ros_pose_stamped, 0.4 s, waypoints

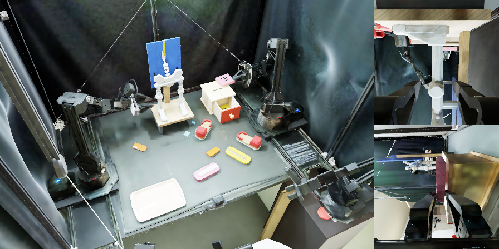R 287 -393 127, -1 100 0, -1 0 -100, 16. L 240 113 172, -3 -98 -21, 100 -3 0, 44. Camera -826 349 1153, 63 -26 -73, -38 -92 0
right_pose: {position: {x: 0.2872, y: -0.3928, z: 0.1267}, orientation: {x: -0.706, y: 0.001, z: 0.006, w: 0.708}}
right_gripper: {position: 0.0157}
left_pose: {position: {x: 0.2403, y: 0.1130, z: 0.1723}, orientation: {x: 0.558, y: 0.541, z: -0.451, w: 0.439}}
left_gripper: {position: 0.0439}

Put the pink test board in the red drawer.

right_pose: {position: {x: 0.2935, y: -0.3576, z: 0.1550}, orientation: {x: -0.729, y: 0.071, z: -0.021, w: 0.680}}
right_gripper: {position: 0.0000}
left_pose: {position: {x: 0.2402, y: 0.1128, z: 0.1723}, orientation: {x: 0.558, y: 0.541, z: -0.452, w: 0.438}}
